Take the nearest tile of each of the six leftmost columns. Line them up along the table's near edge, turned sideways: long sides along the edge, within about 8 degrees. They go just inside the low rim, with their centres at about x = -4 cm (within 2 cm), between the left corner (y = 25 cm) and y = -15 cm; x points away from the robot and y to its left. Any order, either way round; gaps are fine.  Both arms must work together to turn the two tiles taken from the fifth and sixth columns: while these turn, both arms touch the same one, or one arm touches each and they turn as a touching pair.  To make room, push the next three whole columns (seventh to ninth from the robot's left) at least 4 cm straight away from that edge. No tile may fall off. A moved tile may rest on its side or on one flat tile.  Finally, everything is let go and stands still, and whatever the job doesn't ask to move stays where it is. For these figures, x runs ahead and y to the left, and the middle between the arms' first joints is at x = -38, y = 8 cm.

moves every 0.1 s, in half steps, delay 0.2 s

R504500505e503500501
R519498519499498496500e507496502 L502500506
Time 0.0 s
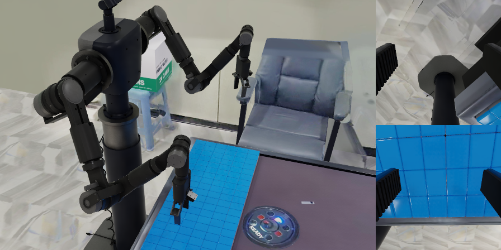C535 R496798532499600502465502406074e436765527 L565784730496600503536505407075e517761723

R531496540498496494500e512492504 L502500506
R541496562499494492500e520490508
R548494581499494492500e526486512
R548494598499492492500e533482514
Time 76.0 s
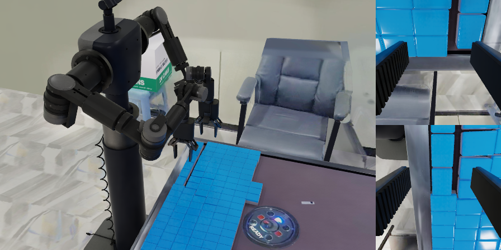C535 R496797614499600500595501470058e471723539 L525801664503599511405500530058e513764719

hold
hold
hold
hold
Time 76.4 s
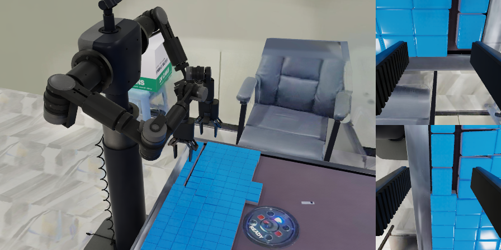C535 R496797614499600500595501470058e471723539 L525801664503599511405500530058e513764719

hold
hold
hold
hold
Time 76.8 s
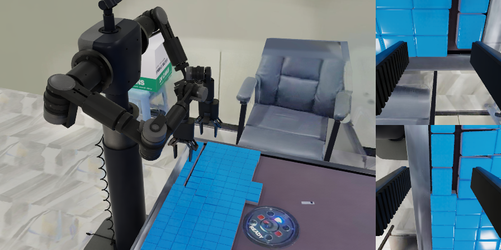C535 R496797614499600500595501470058e471723539 L525801664503599511405500530058e513764719

done
